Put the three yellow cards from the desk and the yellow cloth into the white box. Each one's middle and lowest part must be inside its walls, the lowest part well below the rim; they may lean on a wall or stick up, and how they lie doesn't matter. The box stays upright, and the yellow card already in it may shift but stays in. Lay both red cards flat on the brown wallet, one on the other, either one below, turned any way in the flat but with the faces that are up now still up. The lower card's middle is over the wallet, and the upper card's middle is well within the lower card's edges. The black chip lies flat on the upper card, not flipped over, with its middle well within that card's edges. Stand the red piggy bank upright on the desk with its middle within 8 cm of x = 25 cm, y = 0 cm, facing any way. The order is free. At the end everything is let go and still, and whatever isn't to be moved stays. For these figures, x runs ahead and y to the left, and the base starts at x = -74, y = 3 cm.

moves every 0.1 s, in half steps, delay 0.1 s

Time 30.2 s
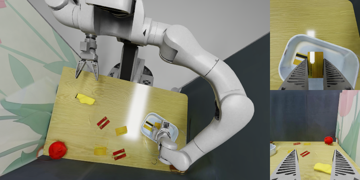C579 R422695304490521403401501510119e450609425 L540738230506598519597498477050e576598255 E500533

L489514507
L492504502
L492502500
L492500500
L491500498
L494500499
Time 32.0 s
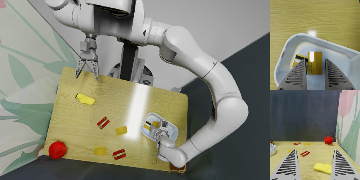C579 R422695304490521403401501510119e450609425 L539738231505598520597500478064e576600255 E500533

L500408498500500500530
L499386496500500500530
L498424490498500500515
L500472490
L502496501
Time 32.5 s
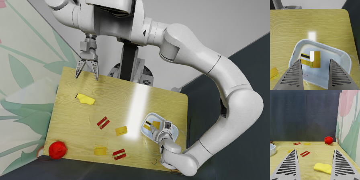C579 R422695304490521403401501510119e450609425 L538720230504598520597500478092e578592259 E500533

hold
Le495492497
Le493492497
L492496494
L496500499
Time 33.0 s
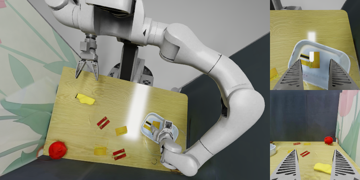C579 R422695304490521403401501510119e450609425 L539720231505598520597500478092e578592259 E500533

hold
hold
hold
hold
hold
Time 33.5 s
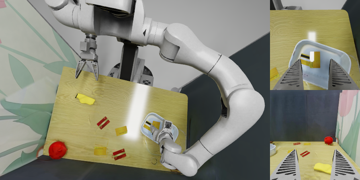C579 R422695304490521403401501510119e450609425 L539720231504598520597500478092e577591258 E500533

hold
L498502492498500499500e495500495
L494506473495498495500e482498486
L484512446490496492500e463498472
L469518419485494489500e442502460
L450524401481494488500e423506452
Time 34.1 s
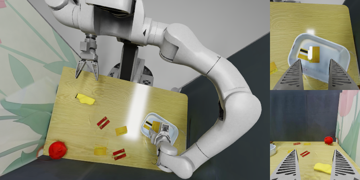C579 R422695304490521403401501510119e450609425 L535722220509599513598494481092e570591254 E500533

L430530391479494488500e406514448
L402534385475496489500e390520449
L374536389473496492500e377528455
L346538402473496498500e371534466
L325538417472496502500e367540477
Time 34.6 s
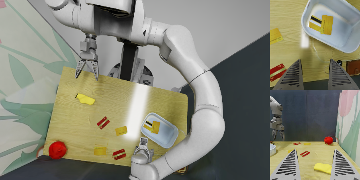C579 R422695304490521403401501510119e450609425 L508729190515598491598484490092e544596244 E500533

L308536440473498506500e368546489
L299532464476498510500e371548503
L300530489480498513500e380548513
L313526506485498516500e392546523
L335522522489498515500e408540527
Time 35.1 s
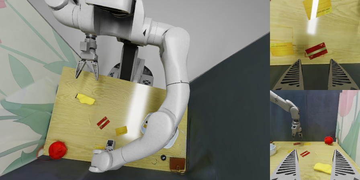C579 R422695304490521403401501510119e450609425 L460735180506595470600492497092e515605244 E500533

L363514528491498512500e426532527
L396510528494498510500e446524523
L439508522497498507500e469516515
L478506511e489506507
L495504505
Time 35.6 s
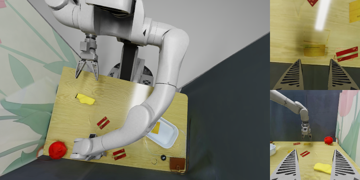C579 R422695304490521403401501510119e450609425 L438736184500594465600500499092e502611248 E500533

L499506506
L501506504
L501504504
L501502504
L499502504
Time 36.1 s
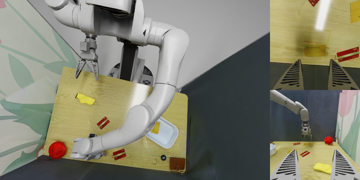C579 R422695304490521403401501510119e450609425 L437737184500594465600500499092e501612248 E500533

hold
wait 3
L501524504e495514503
L500564510e484540510
L501574512e481548515
L500542508e490528509
